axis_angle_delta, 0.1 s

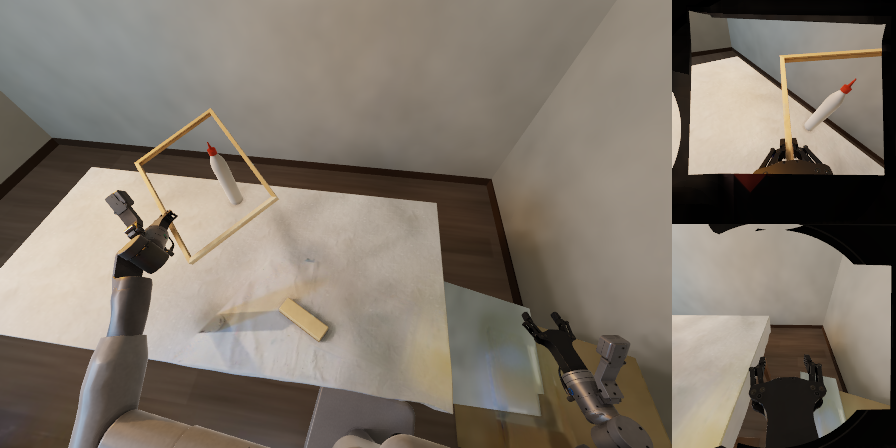R 471 -324 216, 92 29 -26, 29 -96 -4, 72. L 441 784 279, 65 58 -49, 75 -60 29, 12. Camera 143 142 942, 53 16 -84, 29 -96 -1

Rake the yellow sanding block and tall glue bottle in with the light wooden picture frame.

left position: 0.7 0.0 -0.3; rotation: 0.22 0.37 0.90 1.7; gripper: 0.0
